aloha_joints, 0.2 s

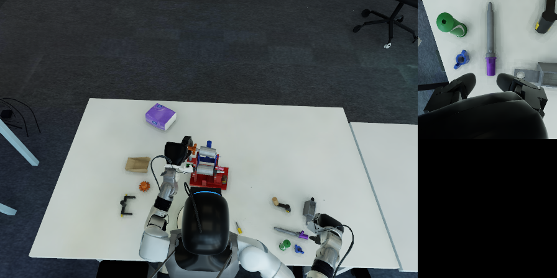R joints 52 -60 -49 -2 -7 -4 26, 105 -409 73, -8 27 -96, 95 -27 -15, 29, tips -14 65 129, -15 103 127, -50 43 60. L joints -35 13 -10 -4 63 14 0, 403 69 166, 64 -41 -65, 64 -19 75, 18, tips 6 69 123, 8 94 129, 45 40 55. Camera -152 3 1053, 56 -1 -83, 2 -100 3
[-0.606, 0.235, -0.177, -0.061, 1.108, 0.243, 0.007, 0.19, 0.006, 0.069, 0.123, 0.008, 0.094, 0.129, 0.045, 0.040, 0.055, 0.913, -1.045, -0.862, -0.044, -0.123, -0.064, 0.447, 0.31, -0.014, 0.065, 0.129, -0.015, 0.103, 0.127, -0.050, 0.043, 0.060]

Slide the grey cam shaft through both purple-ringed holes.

[-0.606, 0.233, -0.188, -0.060, 1.124, 0.246, 0.016, 0.00, 0.005, 0.069, 0.123, 0.008, 0.094, 0.129, 0.045, 0.040, 0.055, 0.913, -1.045, -0.862, -0.044, -0.123, -0.064, 0.447, 0.37, -0.014, 0.066, 0.129, -0.015, 0.103, 0.127, -0.050, 0.043, 0.060]
